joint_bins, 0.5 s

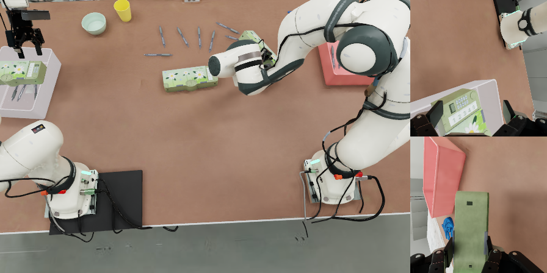R joints 28 23 21 -125 -63 105 -121, 454 -307 129, 42 -70 -58, -31 49 -82, 48. L joints 40 38 -38 -86 24 71 101, 467 662 214, -70 0 -71, -69 25 68, 89. Camera -247 -3 1105, 35 -2 -94, -5 -100 0

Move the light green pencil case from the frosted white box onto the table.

132 126 128 107 90 141 131 23 118 149 144 168 140 106 130 255
